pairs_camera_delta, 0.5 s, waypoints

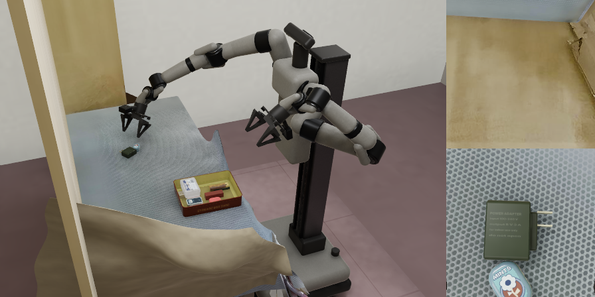R -402 -73 2124, -33 94 7, -82 -32 48, 84. L 104 -42 1612, -74 66 13, 36 56 -75, 89. Camera 1233, 0 -83 -56

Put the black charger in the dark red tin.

R: position x=-17 y=+67 z=+12 rotation rx=-7.7 ry=-1.8 rz=+6.0 grip=+1 | L: grip=-1
